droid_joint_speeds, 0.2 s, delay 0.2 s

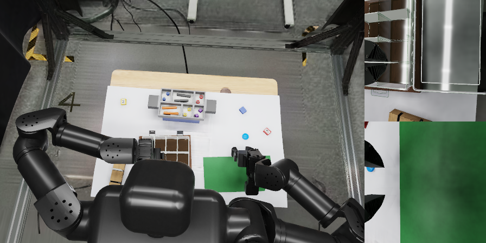R joints 38 -75 -10 -137 83 -32 47, 310 -298 36, 49 5 -87, -8 100 1, 42. L joints -81 44 -106 -145 -36 17 -87, 247 67 102, 18 0 -98, -4 100 -1, 0. Camera 11 -47 1252, 32 0 -95, 5 -100 1

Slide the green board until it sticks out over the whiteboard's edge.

[-0.52, -0.03, 0.80, 0.14, 0.26, 0.22, -0.01, 0.56, 0.04, -0.01, -0.06, 0.02, -0.05, 0.01, 0.04, 1.00]
